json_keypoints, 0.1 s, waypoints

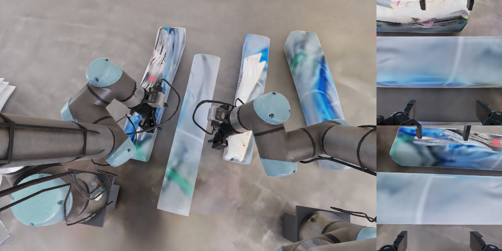R 291 -6 183, 2 38 -92, 100 -6 0, 88. L 310 180 183, -3 -38 -93, -100 7 0, 87. Camera 80 34 937, 27 6 -96, 15 -99 -2
{"right": {"points": [288.0, -51.6, 294.0, 237.2, -2.7, 183.0, 344.5, -9.0, 183.1]}, "left": {"points": [313.4, 225.6, 293.8, 256.4, 184.1, 182.9, 363.2, 176.8, 182.4]}}

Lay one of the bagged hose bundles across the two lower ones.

{"right": {"points": [289.5, -51.3, 294.7, 237.8, -3.1, 183.8, 345.3, -7.8, 183.9]}, "left": {"points": [306.8, 220.3, 294.1, 249.7, 178.6, 183.2, 357.0, 171.3, 182.9]}}
